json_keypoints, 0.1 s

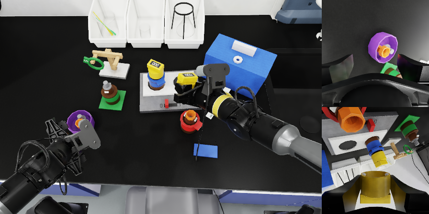R 350 -34 173, 71 53 -47, -37 84 39, 52. L 205 306 98, 56 22 -80, 69 42 60, 78. Camera -9 4 697, 48 6 -87, 4 -100 -4
{"right": {"points": [264.8, -96.9, 229.4, 362.8, -64.2, 158.5, 336.2, -3.2, 186.6]}, "left": {"points": [137.5, 278.7, 193.7, 238.3, 325.8, 127.3, 171.2, 285.2, 68.8]}}

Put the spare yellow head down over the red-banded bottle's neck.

{"right": {"points": [245.5, -115.6, 203.8, 341.2, -51.0, 167.7, 321.6, -27.2, 171.6]}, "left": {"points": [137.4, 278.6, 193.7, 238.5, 326.0, 127.5, 170.6, 284.8, 68.3]}}
